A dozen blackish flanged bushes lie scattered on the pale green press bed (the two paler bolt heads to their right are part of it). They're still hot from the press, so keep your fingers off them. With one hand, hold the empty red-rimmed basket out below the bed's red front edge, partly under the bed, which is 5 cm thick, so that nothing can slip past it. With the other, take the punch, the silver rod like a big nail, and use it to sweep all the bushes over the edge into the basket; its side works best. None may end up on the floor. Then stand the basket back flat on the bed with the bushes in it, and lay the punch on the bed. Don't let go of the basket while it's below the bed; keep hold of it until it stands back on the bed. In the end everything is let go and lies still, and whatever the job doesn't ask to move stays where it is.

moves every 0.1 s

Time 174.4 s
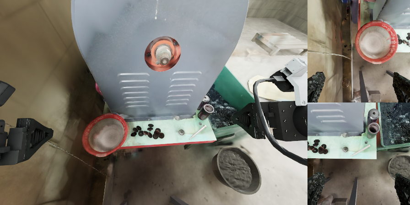C555 R563561280497587549600500506094 L432564269498589546600499506094

R499510502499506500491 L502508500500494496494
R498521504498512501491 L504515499499488492494
R497534507497520502486 L506525499499479486490
R498537510499527502491 L509525499501473482493
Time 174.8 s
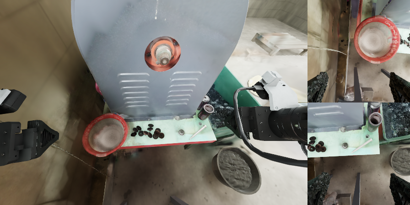C555 R561571280500591541600502497079 L432572268499591541598492519083

R500540514501535501487 L512528499503467479490
R501544517502540501491 L514529501504463476493
R502548519502544500486 L516533503505460473490
R503553521502546500490 L517534505505458472493
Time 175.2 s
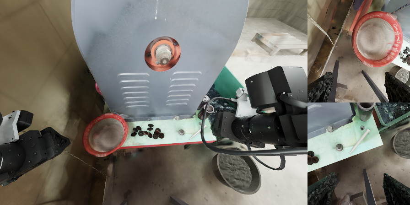C555 R559588282512593534594500465062 L435586265504592538581475553071

R502558523501546501486 L517535507505459472490
R502561522501545501491 L517534508505460473493
R501557521502540500486 L516532509506464475490
R500555520502536500490 L516530509506467477493
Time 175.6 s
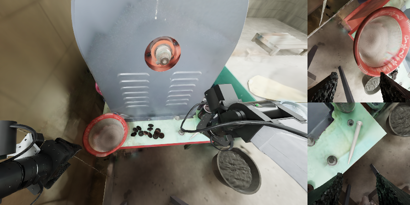C555 R558609287523595521574497433044 L439602264509591539547461579058

R499550518503528499486 L514525510507475482490
R499546515503522499491 L513522511507481486494
R500537512504515498500 L512516510507488491500
R500530510504510498500 L510511509506494495500
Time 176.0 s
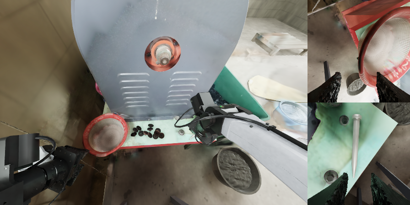C555 R557623290526595516560497420033 L441611264512590542527457586050

R501518507503506498500 L508502509506497497500
R502510504502504498500 L505496508505499498500
R502504501501502497500 L504494505504499498500
R503504498499502497500 L504495503503500499500
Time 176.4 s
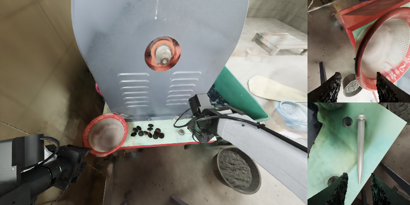C555 R556626293526595519558501418033 L442613266512589545524454585050

R503504496498502497500 L504496501503500499500
R503504495498502497500 L504496501
R503504496498501497500 L504497500
R502503496 L503498500
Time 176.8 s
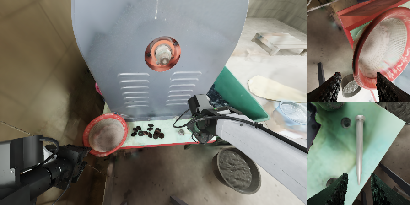C555 R557627293528594518557499418033 L443612266512588547524452584050

R502502497 L503499500
R501501498
hold
hold
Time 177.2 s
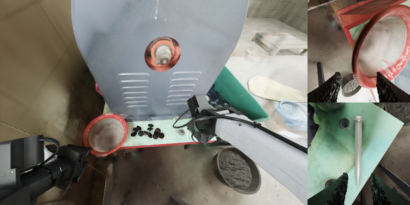C555 R557627293529594518556499417033 L443612266513587547524451584050

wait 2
R500507500 L502509503
R500515501 L504518507
R500522503 L505526510499500500495
R499524507 L504529515499499500495
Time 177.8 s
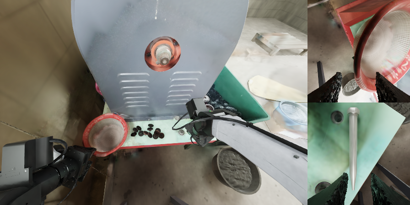C555 R558633291530594514556495417033 L446617267515588546525452584047

R499520509503500501500 L501526516500499501490
R499517510504500501500 L499521517502498502493
R499512509504500501500 L496515515502498502490
R498509509504500501500 L496512513502498502493
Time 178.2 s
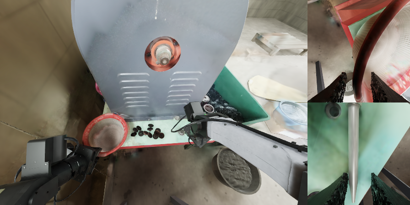C555 R558638292530594515556495417033 L448623271516587547524451584034

R499507507503500501500 L495508509501498502495
R499506505 L495506506
R499506503 L495505503
R499506502 L496505502498499502500
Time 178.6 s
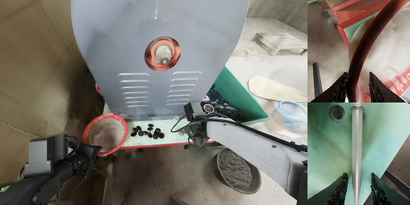C555 R557638293530594517556497417033 L447624272516586549524449583031

R499506502 L496506500498499502500
R499506502 L496506500498499502500
R499506502 L496504501498499502500
R499506502 L496503500
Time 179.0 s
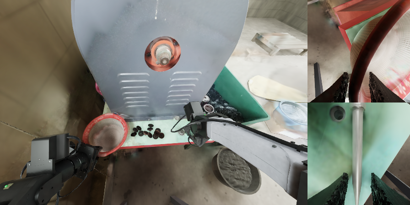C555 R557638293530594517556497417033 L447625272515587547524451584031

R499506501 L497501500
R499506501 L498499501
R499506500500501502468 L499498501500499501469
R499506500500501502468 L499498501500499500469
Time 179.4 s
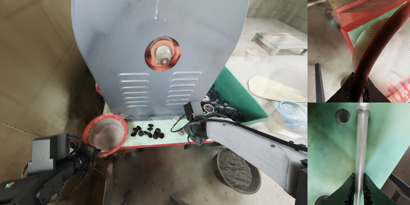C555 R557638295530593520556500417012 L446626272514588546524452584011

R500506496498501501488 L500498501501500500488
R500506494497500501490 L501498501501500500491
R500506493497500501490 L501498501501500500491
R500506493497500501490 L501498501501500500491
R500506493497500501490 L500498501
R500506493497500501490 L500498501
R500506493497500501490 L500498501
R500506493497500501490 L500498501
R500506493497500501490 L500498501
R500506493497500501490 L500498501
R500506493497500501490 L500498501
R500506493497500501490 L500498501
R500506493497500501490 L500498501
R500506493497500501490
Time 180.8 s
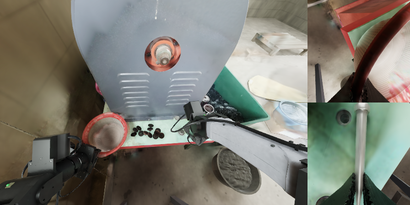C555 R557638295530593520556500417012 L446626272513587547524452584010

R500506493497500501490
R500506493497500501490
R500506493497500501490
R500506493497500501490
R500498492497499501490 L500493499500501500491
R499490490497497501490 L499486497500502500491
R498481490497494501490 L499481493500504500491
R497472490497492501490 L499480489499506500491
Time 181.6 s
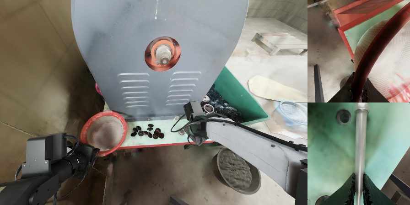C555 R557638295530593520557500418012 L446622272513587548524450583010

R494468490497485501490 L503488476498512500491
R491464494499479501490 L506496463496518499491
R485464499499469502490 L512501446496527499491
R480467499498461501490 L519508432494535499491
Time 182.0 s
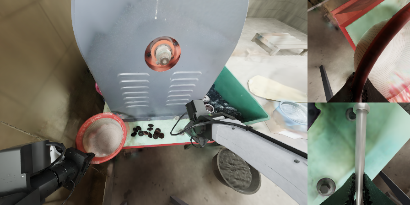C555 R555632293526594521571496430012 L446616264518585550538448576010

R476471498497452501490 L526514429493540498491
R473473498497447500490 L531515433492542497491
R473476499498444500490 L538523449492543496491
R472478500499443499490 L544530461493542496491
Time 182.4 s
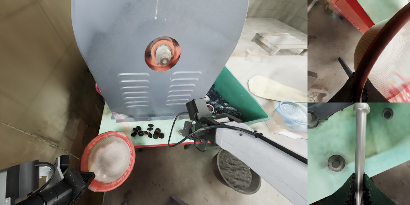C555 R550629292517595525593493464012 L450618251529587540561451562010

R471481502501443499490 L550543472493536496491
R470481504503442499490 L555552479494531495491
R469481509506441499490 L553559489497518496491
R467479514509440499490 L550560500500507496491
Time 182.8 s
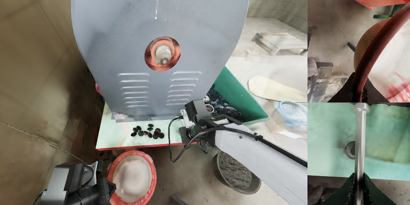C555 R543630291505597524597489523012 L469636241542589517581454537010

R466478520511439499490 L549563508503498497491
R466478523512439499490 L548565517505492498491
R469479525512443499490 L546557523507489497491
R470479529512446499490 L544545530510486496491
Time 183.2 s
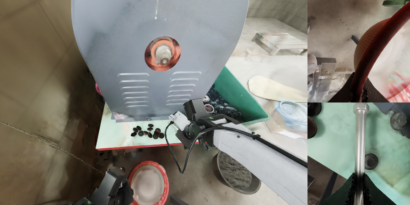C555 R537630292495597525571486569012 L482659236539592509584461538010

R473479532514450500490 L541525537514483494491
R475479533515453501490 L537513536513481494491
R478479533517456502490 L528501539510479494491
R479479535518458503490 L519498539507478496491
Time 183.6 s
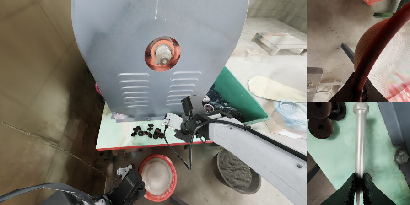C555 R533630296488596526540481590012 L493665242541589521578454543010

R481479536519461505490 L507498538503479498491
R483478537520464506490 L500503535500480501491
R484477535519469506490 L496506529498483502491
R483476532518473506490 L494506528498484503491
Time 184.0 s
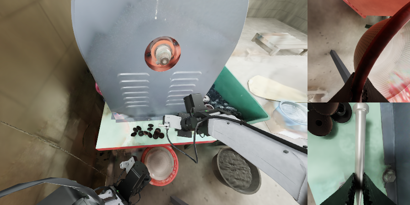C555 R532632302478593529508472596012 L498663255540586531567449554010

R484474527515480506490 L491506519498488503491
R486474523512487507490 L491506511498492503491
R488475520510491507490 L491507505499495502491
R490476518509494507490 L492507503499496502491
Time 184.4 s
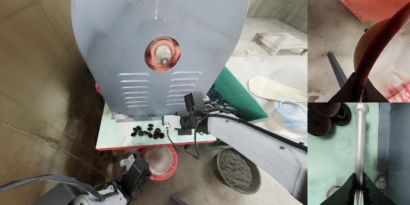C555 R530631304475592530497468595012 L498662258538586533564450558010

R490477517508495507490 L492507503499496502491
R490476517508496507490 L492507503499496502491
R491479515507497506490 L493506502499497502491
R493485509505498505490 L496504501
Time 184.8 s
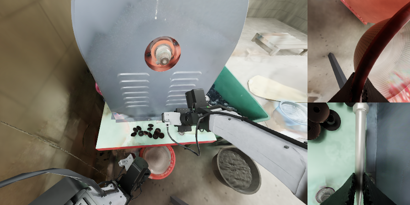C555 R529628308470589534496463593012 L496664258535587534563451560010

R496491503503499503490 L498502501
R498494501
R500494500
R501495500
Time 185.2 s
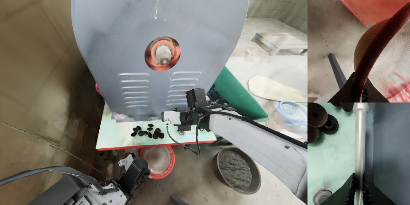C555 R528627308468588534496462593012 L496664259535587534563451561010

R501495500
R501496500
R501497500
hold
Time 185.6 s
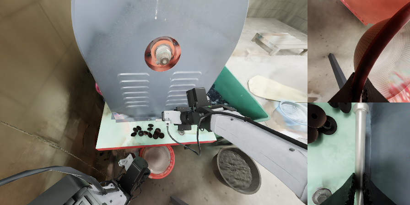C555 R528626309467588536496461592012 L496664259535587534563451561010

hold
R501501499
R501501499
R501502499
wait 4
R501502499
R501503490498513500490
R501504482497527500490
R501505472495543501490
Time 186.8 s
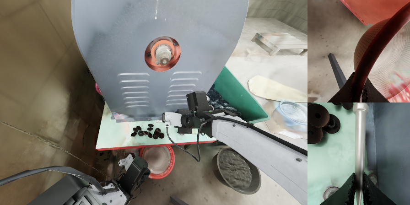C555 R529627304473589538509463593012 L496664259535587534563451561010

R499505470495554501490
R502506476496553501490
R507509483497549500490
R511518493499535499490
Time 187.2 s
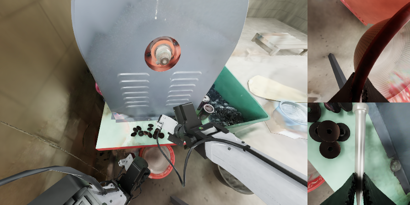C555 R526628296489590541547468582012 L496664259535587534563451561010

R511526498500523498490
R509532501501513498490
R505536504501507498490
R502532503501502498490
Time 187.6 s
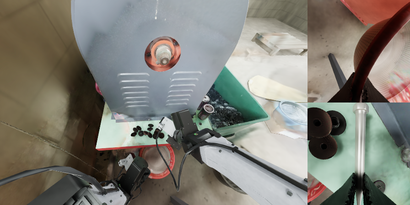C555 R528636294494591542558469576012 L496664259535587534563451561010

R501524502501498497490
R500514499502489498490
R500512494500481497490
R499512489499474497490
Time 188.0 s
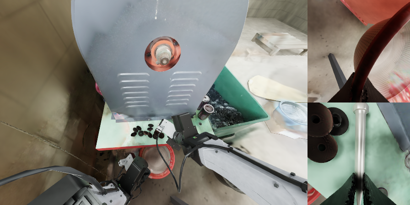C555 R528638295490589545551466579012 L496664259535587534563451561010

R498511483497470496490
R497511479497468496490
R496511477496468497490
R495511476496467497490
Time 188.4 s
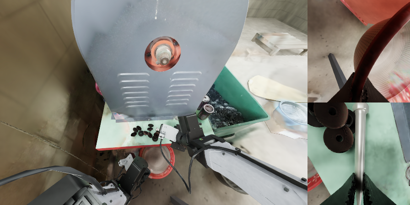C555 R528638293479588543529464589012 L496664259535587534563451561010

R494511475495467497490
R493511473495466497490
R493511471494466497490
R496510463493474498490
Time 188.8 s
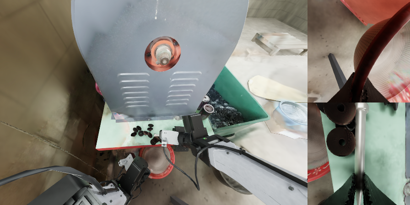C555 R526637291470587538505461592012 L496664259535587534563451561010

R498509457493483498490
R500500455492489498490
R500491458492493498490
R498477476493495499490
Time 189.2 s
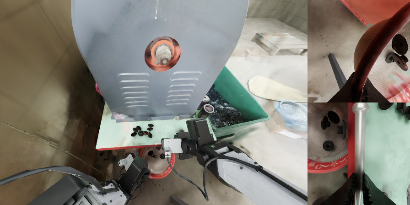C555 R527635283468588534494462592012 L496664259535587534563451561010

R496469488493496499490
R490474508493498499490 L501498501
R484478526495500500490 L502497502
R478493541497503499490 L502497502
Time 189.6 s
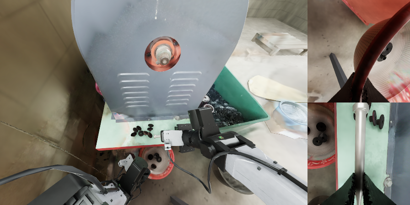C555 R524622290466587537494459591012 L495665258534588533563453561010

R476509549496507499490 L502498502
R478515551496509498490 L502498502
R481512554499510499490 L502498501
R487506540501508499490 L502498502
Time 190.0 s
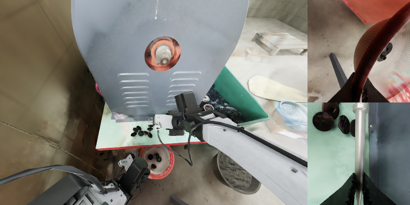C555 R518625305469588537500462592012 L495665258534588533563453561010

R492504523501505499490 L502498501
R496506508500503499490 L502498501
R496507505 L502498501
R496507505 L501498501
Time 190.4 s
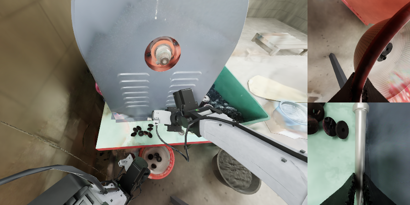C555 R517624308470587539503460592012 L495665258534588533563452561010

R496507504 L501498501
R496507504
R498504504
R499501503
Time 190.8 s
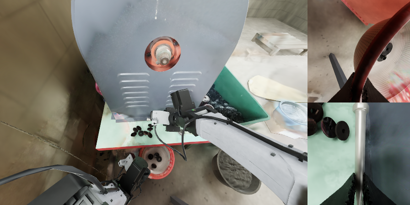C555 R516626308471588538503462592012 L496665258535588533563452561010

R500499502
R499499501
hold
hold
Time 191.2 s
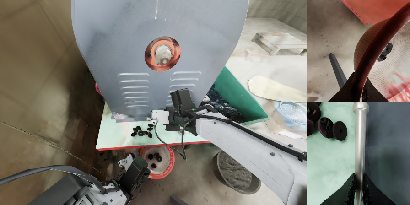C555 R516626309471588539503461592012 L496664259535588534563452561010

hold
hold
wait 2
R504503496497512499490 L490501498
R507506492494525499490 L480501497
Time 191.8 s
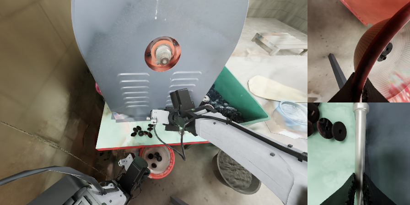C555 R516626309473588539508461592012 L495664259535587534562451561010

R510510489493533499490 L467502496
R513513486492537499490 L460503494500502499491
R515523487493528498490 L465503492501504499491
R515534488494519498490 L473501492501505498491
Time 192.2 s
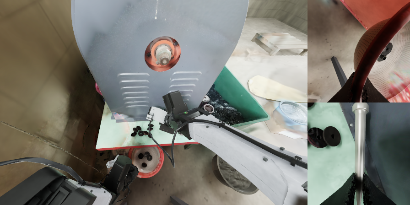C555 R516628308483589542533465588012 L481665259532588535560452565010

R514541489495511497490 L488500494502507498491
R511542492497506498490 L498499496502507498491
R506530493499502498490 L503499495501506498491
R503518494501499499490 L503500494500505499491
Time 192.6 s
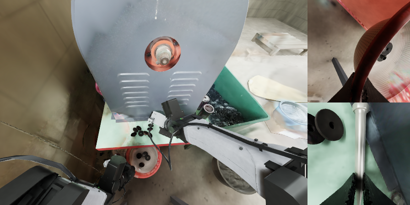C555 R517637306486590541538467586012 L479664259534587537561450561010

R500515484499494498490 L501501493499504499491
R498514476498490498490 L501501493499503499491
R497513469497485497490 L501501493
R496512462495482496490 L500501496
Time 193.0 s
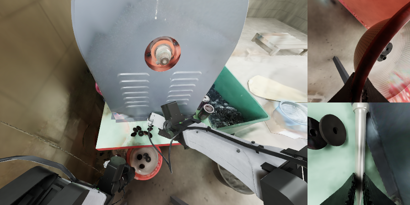C555 R516638306484588545533462586012 L480665257536587535562450560010

R494512456493480496490
R493512454492480497490
R494512453492479498490
R495512453492479498490
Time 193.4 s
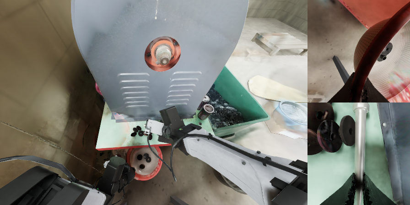C555 R513638300478588543518461590012 L480664257536586535563450560010

R495512453492479498490
R495512453492479498490
R496512453492478498490
R497512452492478497490
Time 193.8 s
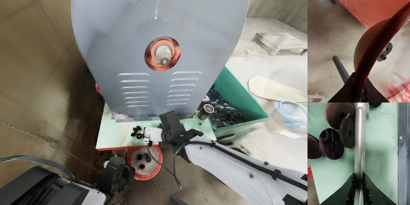C555 R510638294472588539504460592012 L480664257536586535562450560010

R500510448491483497490
R504509444491488497490
R507500446491492498490
R509491451492494498490
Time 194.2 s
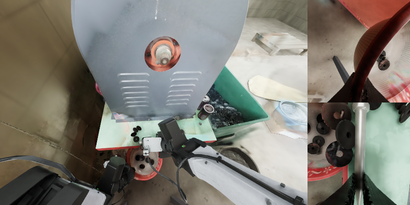C555 R509637284469589534494462592012 L480664257536586535562450560010

R508476470493496498490
R506463486494498499490
R499467508496498499490
R493472524
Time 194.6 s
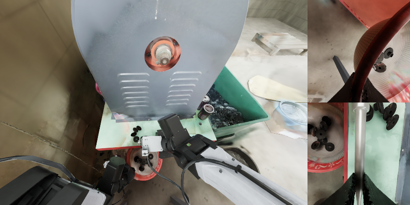C555 R508628283469589533492463593012 L480665257536587535563450560010

R490488538499499499490
R490505547497499498490
R491512546497499498490
R491508545499499499490
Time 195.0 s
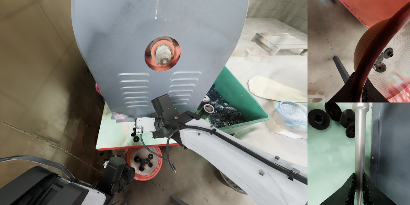C555 R501625303469588536494460591012 L480665257536587535563450560010

R496503525
R501501508
R505503496497497499490
R506503494497498499490
